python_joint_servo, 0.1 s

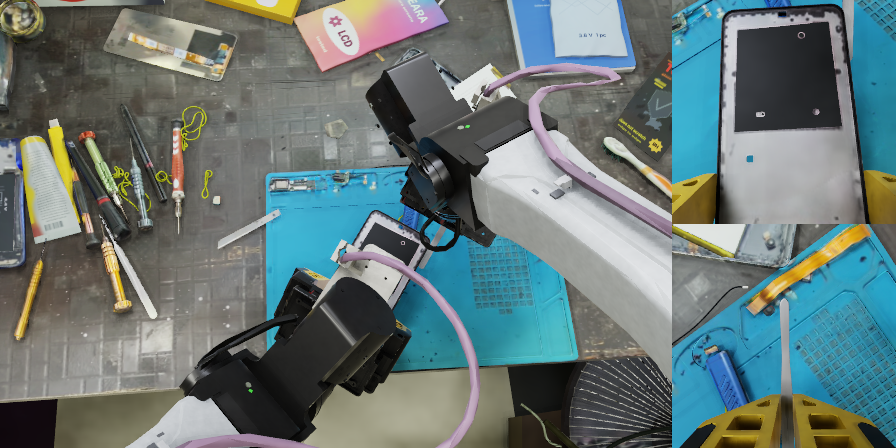R joints 25 102 68 -48 19 59, 336 -133 76, 27 -23 -93, -58 -81 3, 6. L joints -51 83 32 0 -11 -12, 233 -13 50, 52 -36 -77, -58 -82 -1, 73. Camera 99 15 699, 33 -2 -94, -7 -100 0
right.servo_j([0.437, 1.773, 1.193, -0.836, 0.330, 1.026])
right.gripper.move(0.006)
left.servo_j([-0.896, 1.456, 0.555, -0.002, -0.185, -0.215])
left.gripper.move(0.073)

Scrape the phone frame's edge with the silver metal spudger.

right.servo_j([0.437, 1.774, 1.200, -0.826, 0.328, 1.034])
right.gripper.move(0.000)
left.servo_j([-0.897, 1.458, 0.556, -0.003, -0.180, -0.215])
left.gripper.move(0.032)
